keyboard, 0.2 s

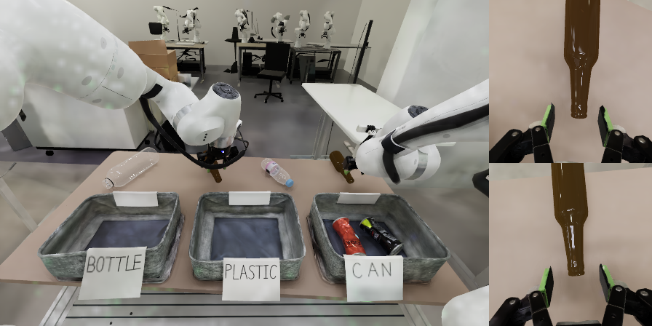R 433 486 662, 0 87 49, 100 0 0, 61. L -88 481 655, -14 93 35, 93 1 36, 57. Camera 560, 2 57 82, 100 -3 0

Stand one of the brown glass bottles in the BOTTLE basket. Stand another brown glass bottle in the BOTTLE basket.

R> d1 f26 w15 x1 L> a4 f30 w11
